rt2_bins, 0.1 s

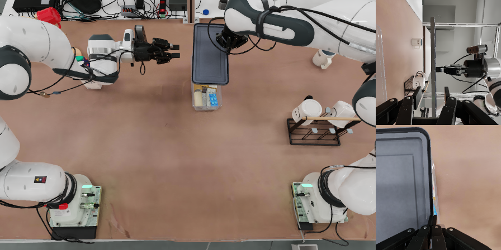R 528 -138 283, -3 3 -100, -5 -100 -3, 2. L 530 73 281, 1 -100 0, 2 0 100, 44. Camera -85 18 1038, 36 1 -93, 0 -100 -2

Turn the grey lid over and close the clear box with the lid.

0 129 130 130 128 128 131 254 128 127 128 128 128 128 128
